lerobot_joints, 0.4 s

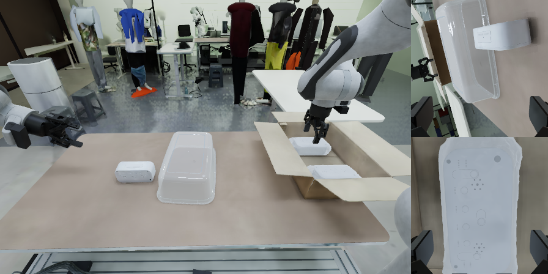R joints -7 24 -4 -120 3 143 35, 575 -520 89, 0 0 -100, -100 5 0, 85. L joints 1 25 24 -121 -63 89 -152, 492 397 170, -2 -91 -40, 21 39 -90, 85. Camera -102 -39 556, 83 -3 -56, -4 -100 -1
{"right_j1.pos": -7.4, "right_j2.pos": 23.7, "right_j3.pos": -3.6, "right_j4.pos": -119.8, "right_j5.pos": 2.7, "right_j6.pos": 143.4, "right_j7.pos": 35.0, "right_grip.pos": 100, "left_j1.pos": 0.8, "left_j2.pos": 24.9, "left_j3.pos": 23.7, "left_j4.pos": -120.9, "left_j5.pos": -63.0, "left_j6.pos": 89.3, "left_j7.pos": -152.2, "left_grip.pos": 100}

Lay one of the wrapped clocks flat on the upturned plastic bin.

{"right_j1.pos": -8.7, "right_j2.pos": 28.5, "right_j3.pos": -3.3, "right_j4.pos": -118.9, "right_j5.pos": 3.1, "right_j6.pos": 147.2, "right_j7.pos": 32.7, "right_grip.pos": 100, "left_j1.pos": 0.8, "left_j2.pos": 24.9, "left_j3.pos": 23.7, "left_j4.pos": -120.9, "left_j5.pos": -63.0, "left_j6.pos": 89.3, "left_j7.pos": -152.2, "left_grip.pos": 100}
